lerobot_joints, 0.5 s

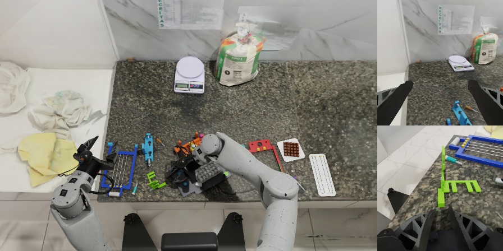R joints -24 -65 -3 -64 38 -4 64, 385 61 41, -33 69 -64, 92 40 -5, 25. L joints 94 -84 -124 -128 4 49 -54, 461 292 272, 93 -28 -25, -28 -96 3, 82. Camera 8 12 1236, 47 -2 -88, -2 -100 2
{"right_j1.pos": -24.2, "right_j2.pos": -65.4, "right_j3.pos": -3.0, "right_j4.pos": -63.9, "right_j5.pos": 37.8, "right_j6.pos": -3.6, "right_j7.pos": 64.2, "right_grip.pos": 30, "left_j1.pos": 93.8, "left_j2.pos": -83.5, "left_j3.pos": -124.0, "left_j4.pos": -128.1, "left_j5.pos": 3.8, "left_j6.pos": 49.3, "left_j7.pos": -53.9, "left_grip.pos": 100}

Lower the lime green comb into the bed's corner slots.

{"right_j1.pos": -27.0, "right_j2.pos": -70.4, "right_j3.pos": -3.9, "right_j4.pos": -60.2, "right_j5.pos": 36.9, "right_j6.pos": -4.3, "right_j7.pos": 61.6, "right_grip.pos": 0, "left_j1.pos": 93.8, "left_j2.pos": -83.5, "left_j3.pos": -124.0, "left_j4.pos": -128.1, "left_j5.pos": 3.8, "left_j6.pos": 49.3, "left_j7.pos": -53.9, "left_grip.pos": 100}
